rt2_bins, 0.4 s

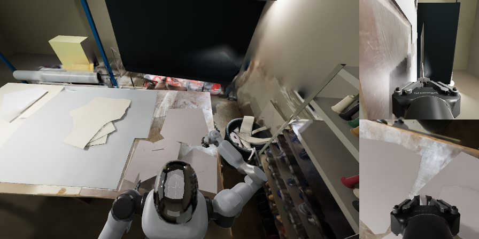R 562 -204 154, 33 13 -94, -88 -33 -35, 14. L 235 300 78, 98 -18 -2, 2 0 100, 2. Camera -130 -2 1260, 66 1 -75, 6 -100 3

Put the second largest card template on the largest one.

0 128 128 128 128 128 128 217 161 111 130 130 129 126 255
